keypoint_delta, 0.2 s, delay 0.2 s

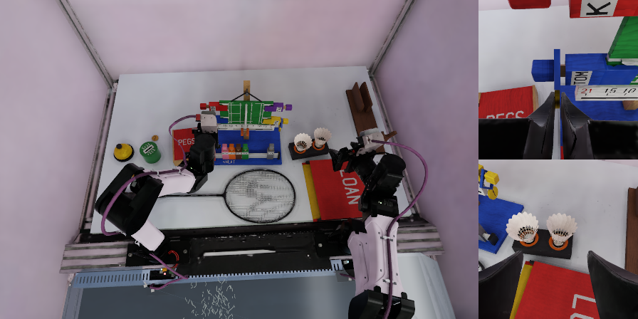R 310 789 458, -31 17 94, 95 0 31, 70. L -118 835 568, 0 15 99, 100 4 -1, 4. Camera 978, -1 88 47, 100 2 0

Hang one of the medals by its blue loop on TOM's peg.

R500500500496500498504500501 L500500500520500500480498501
